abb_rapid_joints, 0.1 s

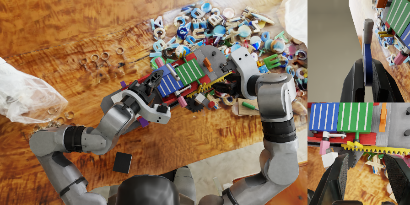R joints -119 -70 81 31 62 77 65, 336 -171 166, 32 49 -81, 57 -78 -25, 42. L joints -92 57 -54 -39 4 53 -41, 335 -12 205, 77 -57 -29, -24 17 -96, 7. Camera 117 -2 846, 23 1 -97, 4 -100 0
T_ROB_R: MoveAbsJ [-118.8,-70.2,80.9,30.7,62.4,76.8,65.2], vmax, fine, tool0;
T_ROB_R: g_MoveTo 41.8;
T_ROB_L: MoveAbsJ [-92.4,57.4,-53.7,-38.6,4.3,53.1,-40.6], vmax, fine, tool0;
T_ROB_L: g_MoveTo 6.7;

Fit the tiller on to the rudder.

T_ROB_R: MoveAbsJ [-120.7,-69.1,84.3,29.5,58.5,76.8,67.4], vmax, fine, tool0;
T_ROB_R: g_MoveTo 42.0;
T_ROB_L: MoveAbsJ [-86.1,62.3,-45.8,-40.2,-0.5,48.0,-38.4], vmax, fine, tool0;
T_ROB_L: g_MoveTo 0.0;
